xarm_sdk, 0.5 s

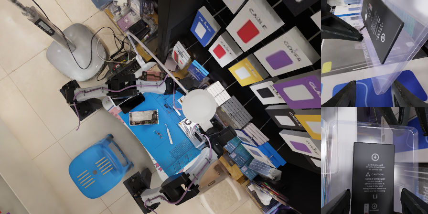R 508 -194 52, 34 49 -80, 91 6 41, 52. L 545 -110 57, 37 -89 -26, -4 26 -96, 37. Camera 306 -35 1195, 3 4 -100, 82 -58 0
right.set_servo_cartesian([508.3, -193.7, 51.7, 152.8, -25.2, 105.9])
right.set_gripper_position(493)
left.set_servo_cartesian([545.4, -110.3, 57.3, -105.0, 3.6, -158.2])
left.set_gripper_position(352)

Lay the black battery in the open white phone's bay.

right.set_servo_cartesian([508.3, -193.7, 50.9, 153.1, -25.1, 105.9])
right.set_gripper_position(505)
left.set_servo_cartesian([544.0, -110.3, 50.7, -107.1, 2.2, -157.2])
left.set_gripper_position(359)
